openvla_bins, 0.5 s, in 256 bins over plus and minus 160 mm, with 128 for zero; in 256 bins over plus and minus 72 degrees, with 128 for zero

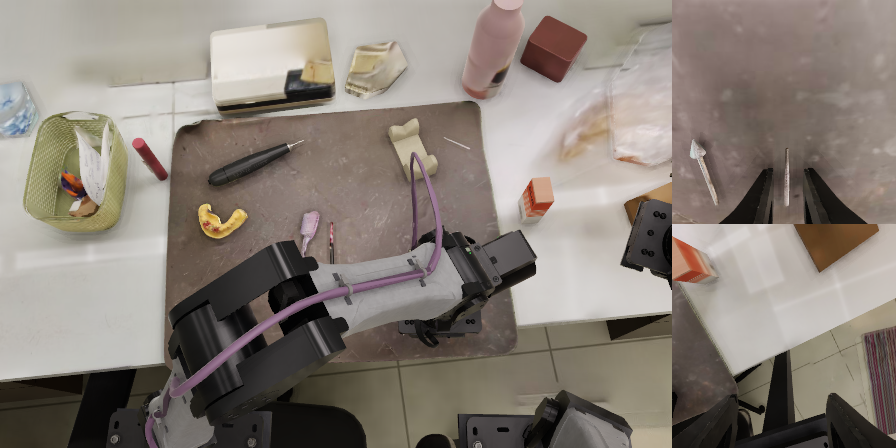R 348 32 660, 13 12 98, 93 32 -16, 46. L 134 133 844, 6 34 94, 100 -2 -6, 15. Camera 861, -5 -34 -94

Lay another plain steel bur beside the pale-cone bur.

128 128 128 128 128 128 130 119 114 94 128 125 124 73
